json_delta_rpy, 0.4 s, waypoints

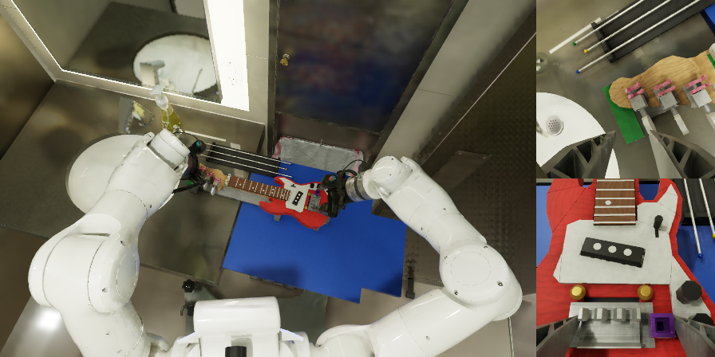R 453 -214 106, 17 55 -82, 96 -29 0, 58. L 524 166 171, 37 -3 -93, -65 -72 -24, 28. Camera 40 -39 1083, 44 -2 -90, -2 -100 1

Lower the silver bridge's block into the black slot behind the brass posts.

{"right": {"position": {"x": 1.2, "y": 3.5, "z": -1.0}, "rotation": {"roll": -0.7, "pitch": 0.2, "yaw": -0.2}, "grip": 0.20}, "left": {"position": {"x": -0.1, "y": 0.2, "z": -0.3}, "grip": 0.34}}
